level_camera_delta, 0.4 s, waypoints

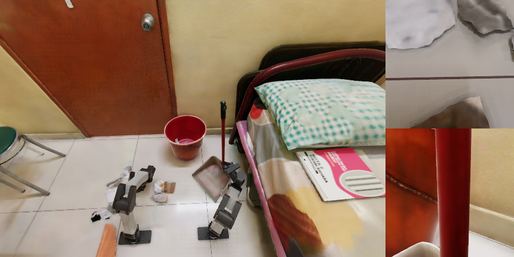R 219 1036 505, -48 2 88, 87 -15 47, 17. L -412 1192 382, -74 67 -3, -3 1 100, 35. Camera 1209, 0 78 63, 100 0 0

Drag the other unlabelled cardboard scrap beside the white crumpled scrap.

R500499500500500501483 L560500525500506490501
